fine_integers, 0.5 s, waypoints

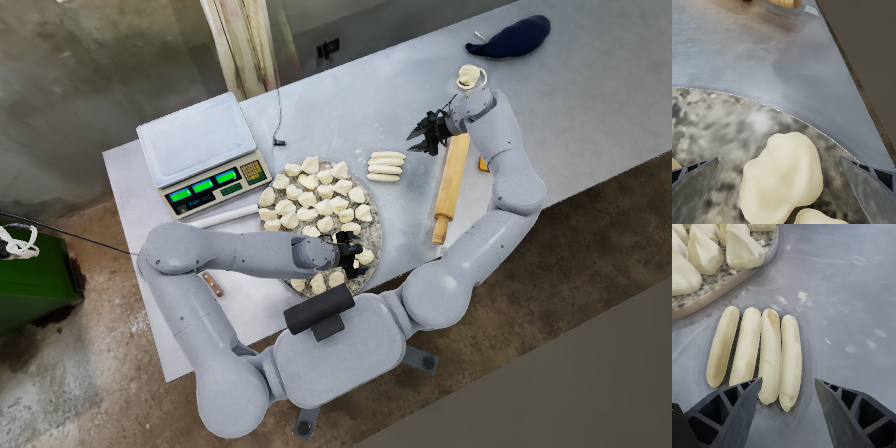R 432 -454 98, 29 57 -77, 89 -45 0, 35. L 180 -168 38, -11 -66 -74, -99 16 0, 83. Camera 42 -20 1044, 25 -11 -96, -42 -91 -1
43243,-45389,9803,-22629,-13962,-8275,3523,18010,-16766,3845,16252,-19177,6261,8260

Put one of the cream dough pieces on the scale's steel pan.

43227,-45385,9754,-22634,-13957,-8293,3547,18010,-16766,3245,16247,-19199,6236,7911
